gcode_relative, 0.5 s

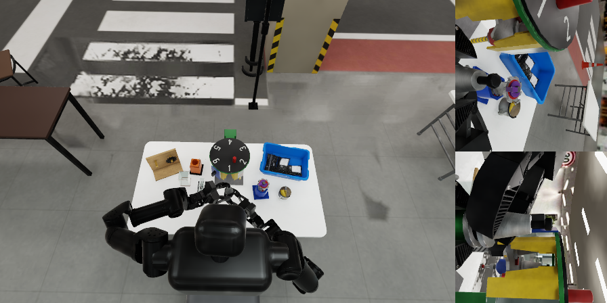R 376 -22 199, 71 70 0, 70 -71 -1, 31. L 374 -32 241, 44 -79 -43, -87 -49 0, 48. Camera -106 -16 1473, 51 0 -86, 2 -100 1

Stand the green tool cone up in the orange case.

T1 G91 G1 X0.0 Y0.0 Z0.0 A0.0 B0.0 C0.0 S49.6
T2 G91 G1 X0.5 Y1.0 Z-1.1 A-0.1 B-0.2 C0.0 S35.6
